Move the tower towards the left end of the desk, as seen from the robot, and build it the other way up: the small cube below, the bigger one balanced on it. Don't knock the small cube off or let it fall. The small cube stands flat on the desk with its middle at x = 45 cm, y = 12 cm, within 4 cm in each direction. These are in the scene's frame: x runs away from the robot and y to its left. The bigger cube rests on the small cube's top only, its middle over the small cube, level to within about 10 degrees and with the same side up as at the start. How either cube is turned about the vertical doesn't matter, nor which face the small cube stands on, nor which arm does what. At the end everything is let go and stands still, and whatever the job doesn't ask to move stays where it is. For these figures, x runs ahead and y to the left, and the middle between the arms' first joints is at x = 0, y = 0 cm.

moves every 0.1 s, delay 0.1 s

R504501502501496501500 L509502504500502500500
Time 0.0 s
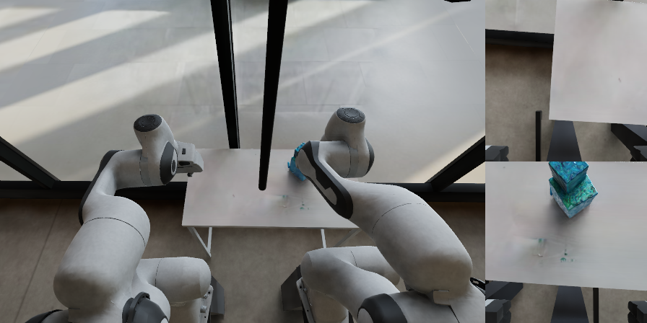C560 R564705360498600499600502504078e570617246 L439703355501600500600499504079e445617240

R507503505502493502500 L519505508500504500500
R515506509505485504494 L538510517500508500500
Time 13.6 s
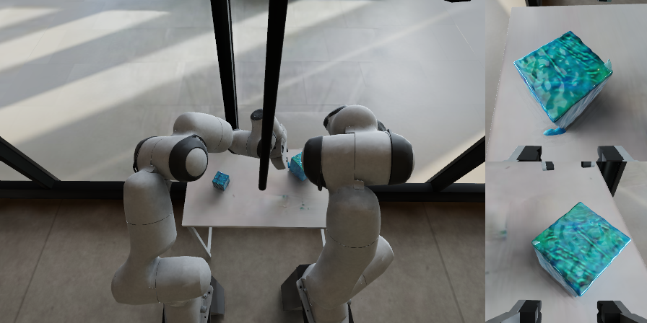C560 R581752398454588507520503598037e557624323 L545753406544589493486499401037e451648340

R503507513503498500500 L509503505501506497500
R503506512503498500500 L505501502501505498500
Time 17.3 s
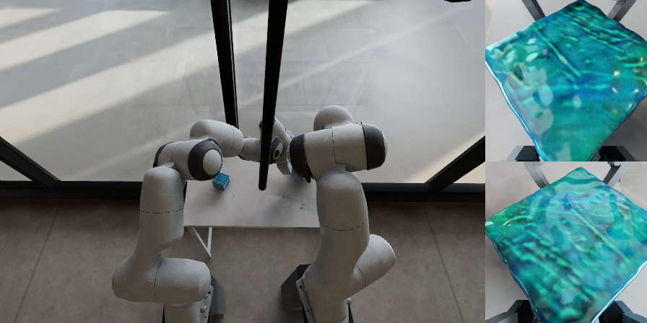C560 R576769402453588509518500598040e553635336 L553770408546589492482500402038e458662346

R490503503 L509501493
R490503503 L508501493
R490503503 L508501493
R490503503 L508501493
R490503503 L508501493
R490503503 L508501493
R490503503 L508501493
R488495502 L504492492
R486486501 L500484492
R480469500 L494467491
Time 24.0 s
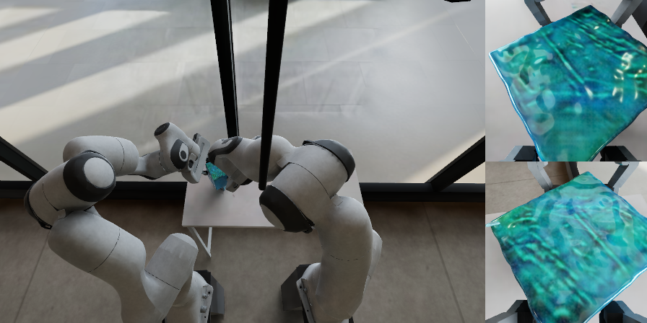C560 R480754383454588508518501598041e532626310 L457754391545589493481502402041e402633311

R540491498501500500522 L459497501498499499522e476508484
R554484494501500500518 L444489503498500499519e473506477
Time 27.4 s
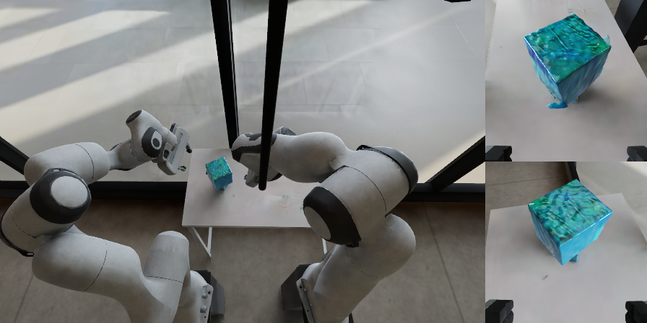C560 R499737381454588508518501598075e552614300 L437740392546588492481500402075e394632297

R499500502
hold
hold
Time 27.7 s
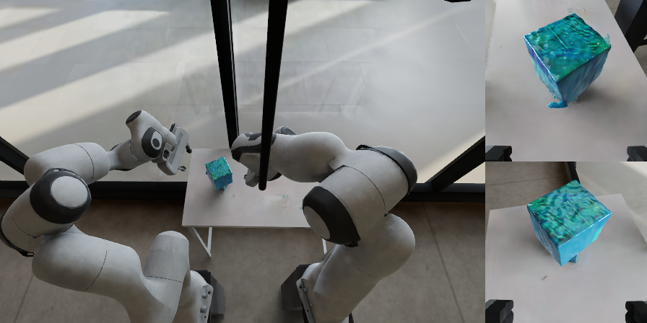C560 R499737381454588508518501598075e552615300 L437740392546588492481500402075e394632297

done
